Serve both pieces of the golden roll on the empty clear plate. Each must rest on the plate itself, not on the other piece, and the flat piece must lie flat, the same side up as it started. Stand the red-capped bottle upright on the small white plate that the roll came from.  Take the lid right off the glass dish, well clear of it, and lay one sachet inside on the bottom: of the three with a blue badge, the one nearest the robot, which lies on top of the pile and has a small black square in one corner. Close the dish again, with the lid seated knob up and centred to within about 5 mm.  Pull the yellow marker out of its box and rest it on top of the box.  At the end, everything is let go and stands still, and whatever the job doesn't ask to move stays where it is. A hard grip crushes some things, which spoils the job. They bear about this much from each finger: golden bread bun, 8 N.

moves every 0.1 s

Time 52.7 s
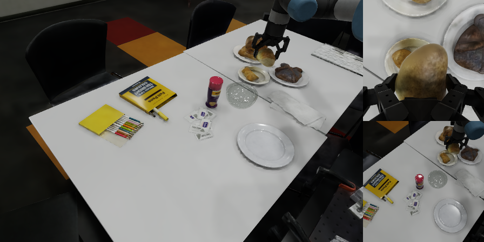C545 R601623480500600499599500488077

R500474500
R500486500
R500494500
hold
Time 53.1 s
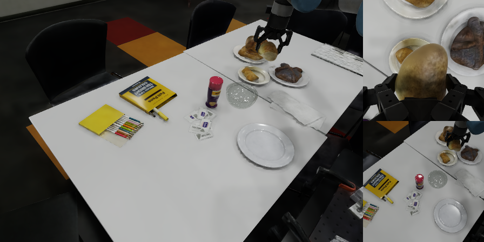C545 R601617480500600499599500488077

R500503500
R500505500
R500505500
R500505500
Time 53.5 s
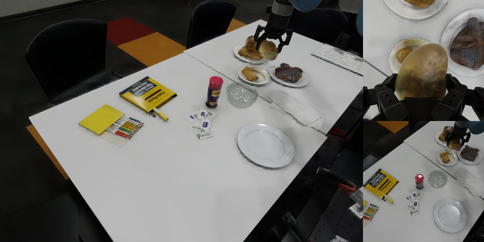C545 R601617480500600500599500488077

R500505500
R500504499
R500504499
R500503499
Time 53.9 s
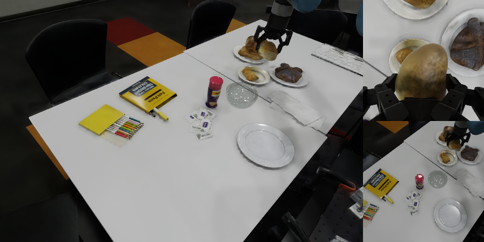C545 R601618480500600500599500488077

R500503499
hold
hold
hold
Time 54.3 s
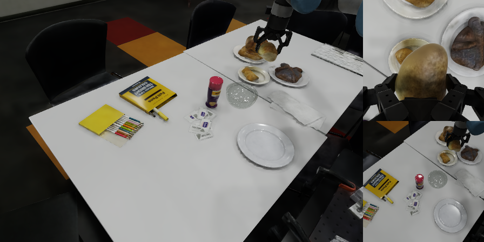C545 R601618480500600499599500488077

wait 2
R499499499
R497499495501498499500
R493500489503496498500
R488499481505493497500
R483498472507490496500
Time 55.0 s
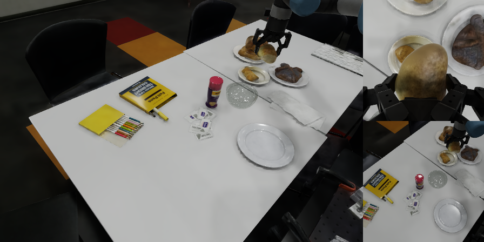C545 R600620477501600500600499490077

R479497462508487495500
R476497451509484494500
R475496440510482493500
R475496429511480492500
